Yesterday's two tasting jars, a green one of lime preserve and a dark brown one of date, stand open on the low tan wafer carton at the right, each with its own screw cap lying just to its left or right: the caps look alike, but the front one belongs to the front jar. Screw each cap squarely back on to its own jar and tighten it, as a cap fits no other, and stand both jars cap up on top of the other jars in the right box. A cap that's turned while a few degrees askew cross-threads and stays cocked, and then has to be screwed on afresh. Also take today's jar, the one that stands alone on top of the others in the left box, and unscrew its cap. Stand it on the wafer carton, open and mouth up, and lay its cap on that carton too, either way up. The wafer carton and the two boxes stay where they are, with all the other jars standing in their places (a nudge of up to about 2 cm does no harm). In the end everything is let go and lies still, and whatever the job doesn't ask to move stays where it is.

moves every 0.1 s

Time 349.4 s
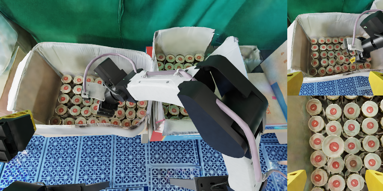C562 R464642316444582510504490599068 L440571279510558581599500488080

R481501499500500503500
R482500499500500504500
R483500499500500504500
R484500498500500503500
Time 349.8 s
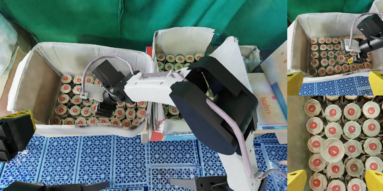C562 R462644316443582511505490599068 L440571279510558581599500488080

R483500498
R484497498500500503500
R486495498500500503500
R488494498500500503500
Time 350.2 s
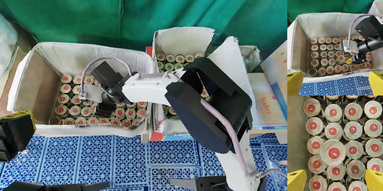C562 R461646316444582510505491599068 L440571279510558581599500488080

R488493498501500503500
R488494497500500503500
R488494497500500503500
R490495497
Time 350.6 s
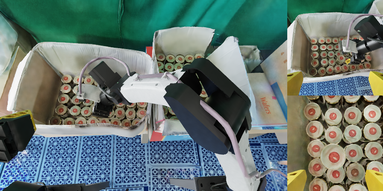C562 R459645316442581511505490599068 L440571279510558581599500488080

R494497498
R498499499
hold
hold
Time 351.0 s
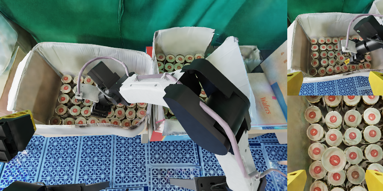C562 R458644316442580511506490599068 L440571279510558581599500488080

hold
R493514500
R487527501
R490526499
R494527497
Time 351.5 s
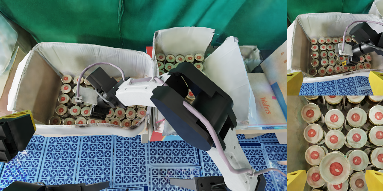C562 R455652316442581510505491599068 L440571279510558581599500488080

R493520501
R493515503
R497517502
R498516502
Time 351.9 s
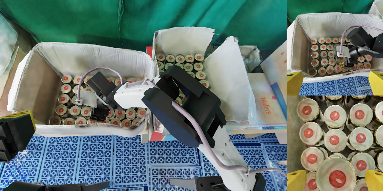C562 R453658317441580510505491599068 L440571279510558581599500488080

R498514502
R499509501
R499507501
R499506502
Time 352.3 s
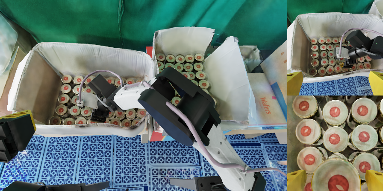C562 R452662317441580510505491599068 L440571279510558581599500488080

R499507502
R500508501
R500508501
R500508502
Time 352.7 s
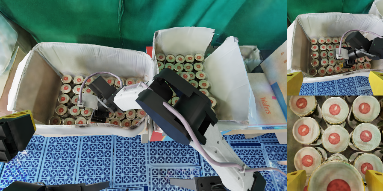C562 R452664317441580510505491599068 L440571279510558581599500488080

R500505502
R500502501
hold
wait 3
R500500501501500500494
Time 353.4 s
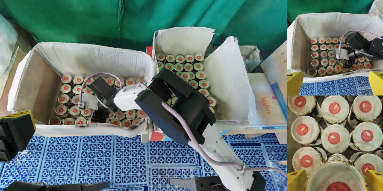C562 R452665317441580510505491599067 L440571279510558581599500488080

R501500501501500500494
R501500501501500500493
R501501500500500500495
hold
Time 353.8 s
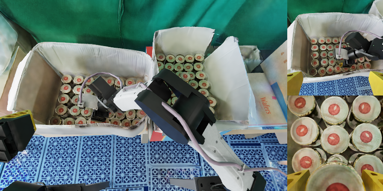C562 R452665318441580511505490599059 L440571279510558581599500488080

hold
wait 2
R502501500500500499494
R502501500500500499494
R502501500500500499488
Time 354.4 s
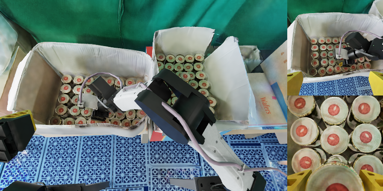C562 R452665318441580511505490599051 L440571279510558581599500488080

R502501500500500499488
R502501500500500499488
R501501500500500500488
R501501499500500500494
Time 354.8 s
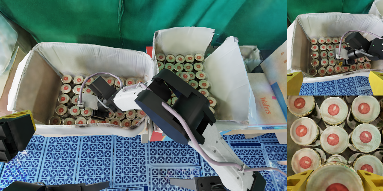C562 R452665318441580511505490599048 L440571279510558581599500488080

R501501499500500500494
R502501500500500500494
R501501499500500500504
hold
R502501499
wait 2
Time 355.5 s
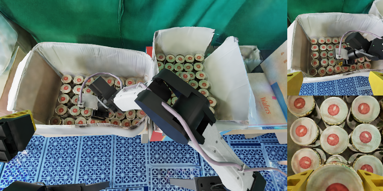C562 R452665318441580511505490599048 L440571279510558581599500488080

hold
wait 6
R499491500
R497481501
R498472501
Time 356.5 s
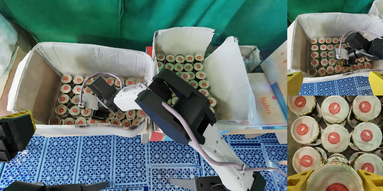C562 R453665317442581510505491599048 L440571279510558581599500488080

R496463502
R497449503502500503500 L514504501502505499500
R498435504503500505500 L528507502504509498500
R497423507505500507500 L534513503505510497500
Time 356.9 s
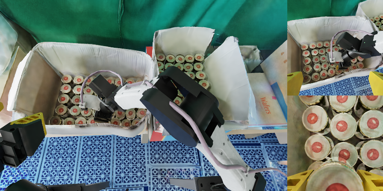C562 R457660314447585507505495600048 L449570279523554581596499473080

R496419508506499509500 L528517505504504497500
R500423506505499508500 L525516506505502497500
R505429505504499507500 L526515507505503497500
R502445506503499506500 L514512506504500499500
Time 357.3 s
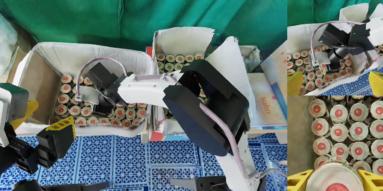C562 R460644314446584508505493600048 L460573280535548581593496462080

R501444506503499506500 L516514505503502500500
R503440504503499506500 L525515504505506499500
R503430504504499508500 L533518503505509500500
R497435507505499510500 L521518502502506502500
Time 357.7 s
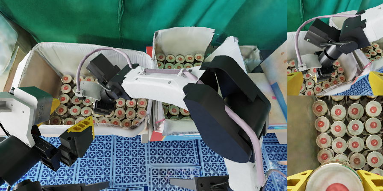C562 R463634313447584508505493600048 L470575282544540581589494455080

R499435507504499509500 L523518503503506503500
R503438504503499507500 L531520505504509502500
R503431505503498508500 L539526505505512504500
R503420509505499511500 L541530505505513505500
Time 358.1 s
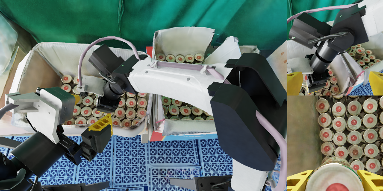C562 R469627312450586506505496600048 L479576285552530580585493448080

R496427511506499512500 L529527501502511506500
R500428511506499513500 L529527501502511506500
R505431509504498511500 L535524502504512503500
R516433510503499510500 L541529505505513503500
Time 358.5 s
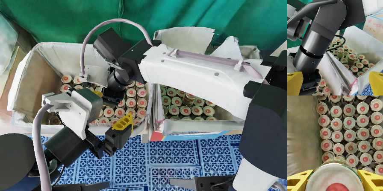C562 R474616314449586507507496600048 L490579287560522577580494440080

R519431515504499512500 L541537505504513506500
R522431515505499513500 L541537505504513506500
R511442511505498512500 L527529501502510506500
R513449510505498512500 L525529502502509505500
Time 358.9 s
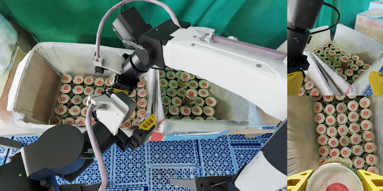C562 R483607318447584508510496599048 L503586290567519572573498432080

R520456510503498511500 L529526505504509502500
R529457511502499511500 L535529508505510501500
R522462508502499510500 L523535504501508506500
R522468505502498510500 L521534505501507506500
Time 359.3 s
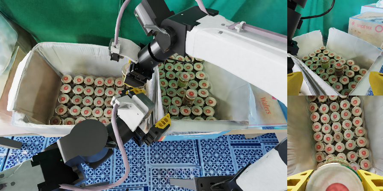C562 R493602323444582510513497599048 L513590293573513567568500426080

R526474504500498509500 L525524509504507501500
R532475504499498509500 L532530513505507501500
R523474505502498509500 L524525509503505503500
R522472505503498509500 L526517510504505501500
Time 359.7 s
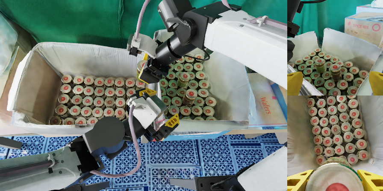C562 R504602326443581508516501599048 L521598297577509564564502423080

R525473504502498509500 L529511513506505497500
R531474505501498510500 L535517517506506497500
R522474505503498509500 L525519511503505501500
R522476501503498509500 L525518511504505501500
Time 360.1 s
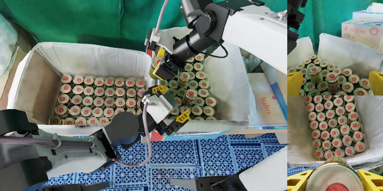C562 R515602329441580508519504598048 L530602302579502561561503421080

R525477497502498509500 L530513514506505498500
R532477496501498510500 L535520518506506498500
R523476500503498509500 L524520511504505500500
R520478495504498510500 L512512504502503501500
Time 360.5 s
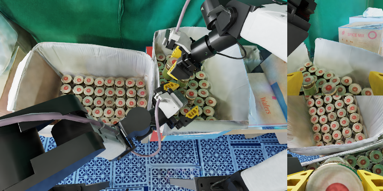C562 R527602329439579506521508597048 L539606306582496558558505419080

R523481489503499510500 L505505500
R529483484502499510500 L504502500
R532484483502500510500 L503503500
R528486480503500510500 L503504500
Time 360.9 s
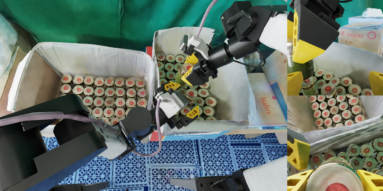C562 R539604324437577505524514596048 L539606306582495557557506418080

R523487479504500510500 L502505500
R513484485505499509500 L501504500
R509484487505499508500
R507484488505499508500
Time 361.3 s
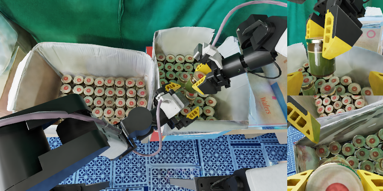C562 R546606318435576504525516595048 L540607306583496556556507418080

R508485488504499508500
R506485491505499508500
R503485493506499507500
R501484494505500507500
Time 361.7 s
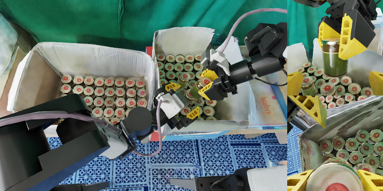C562 R550607314433574504525518595048 L540607306583496556556507418080

R500483495505500507500
R500483496505500507500
R500484496505500506500
R500484497505501506500
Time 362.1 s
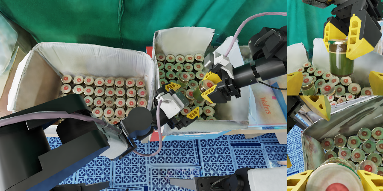C562 R552608312433574504525518595048 L540607306583496556556507418080

R498484499504501506500
R497483500504500506500
R495483501504500506500
R495483503505500506500
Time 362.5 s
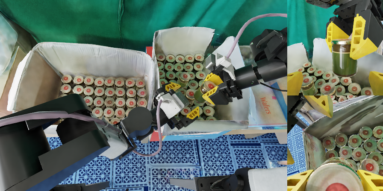C562 R553608311432574503525518595048 L540607306583496556556507418080

R495483503505501506500
R495483503505501506500
R495485503504501505500
R496489502503500503500
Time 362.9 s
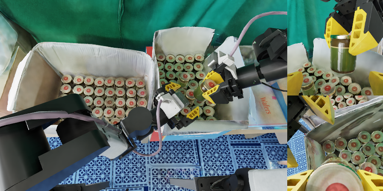C562 R552605311430571506525517595048 L540607306583496556556507418080

R498493503
R500495503
R500496503
R501497503
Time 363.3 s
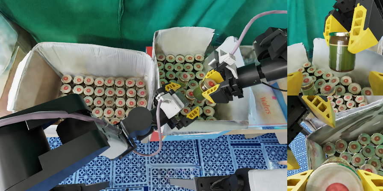C562 R551604311429570506524516596048 L540607306583496556556507418080

R501498502
hold
hold
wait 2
R489498498
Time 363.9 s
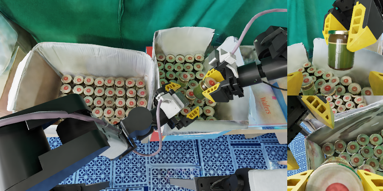C562 R551603312429570507524515596048 L540607306583496556556507418080

R480497497
R481498495
R481502491496502500500
R483505489494503500500
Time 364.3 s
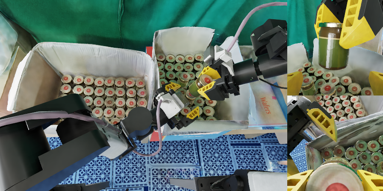C562 R546600312429570509523511597048 L540607306583496556556507418080

R483506487494502500500
R488508490494502500500
R490509490494502500500
R491510490494502500500
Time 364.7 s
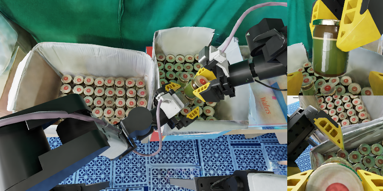C562 R542599310429569509524512596048 L540607306583496556556507418080

R491509489495501500500
R491508490495501499500
R493508491495501499500
R493509492496501499500
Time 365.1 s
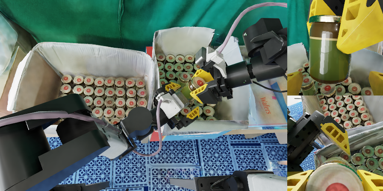C562 R540598308428569509524513596048 L540607306583496556556507418080

R494510492496501499500
R495511492496501499500 L500500500500500500482
R497512493495501499500 L500500500500500500482
R499512495495501499500 L500500500500500500492
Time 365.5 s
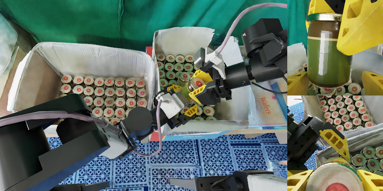C562 R539598308428569509524513596048 L540607306583496556556507418063

R499512495496501499500
R499512495496501499500
R499512495496501499500
R499509496497500499500 L500500500500500500460
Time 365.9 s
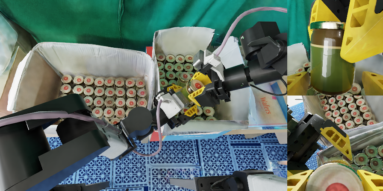C562 R539599307428569508525515596048 L540607307582496557557507418056

R499505498 L500500500500500500460
R500503500 L501500498500501500460
R500503500 L501500498500501500460
R500503500 L501500498500501500460
